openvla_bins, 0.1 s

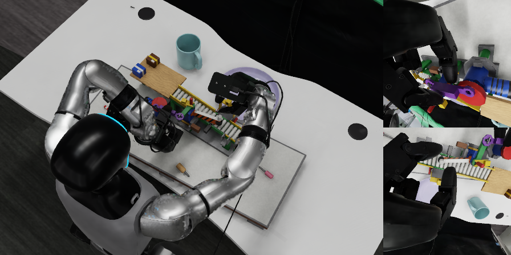R 74 -56 1357, -61 55 57, -18 -79 58, 24, tips -9 68 131, -7 101 128, -48 45 62. L -61 -41 1425, 54 -67 51, 12 -54 -84, 24, tips 5 -73 131, 7 -101 129, -40 -46 63. Camera 1383, 0 -50 -86

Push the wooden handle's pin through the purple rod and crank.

128 128 128 128 128 128 54 128 128 128 128 128 128 128 128 128 128 128 128 128 128 128 79 128 128 128 128 128 128 128 128 128
